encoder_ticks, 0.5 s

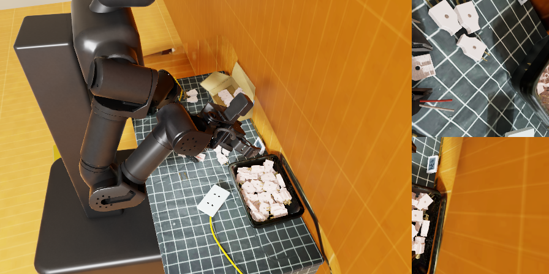R joints 27 -9 -9 -160 -20 81 0, 355 -218 261, 78 15 -60, 17 -99 -3, 105. L joints 20 13 -43 -120 -10 64 -7, 235 -37 19, 38 -42 -83, -73 -68 1, 49. Camera 1 -921 1094, 19 66 -73, 96 -28 0
2356,1948,1943,227,1821,2967,2053,105,2280,2193,1561,679,1937,2775,1967,49

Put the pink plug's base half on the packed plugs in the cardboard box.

2356,1948,1943,227,1821,2967,2053,105,2258,2208,1551,686,2001,2775,2016,21
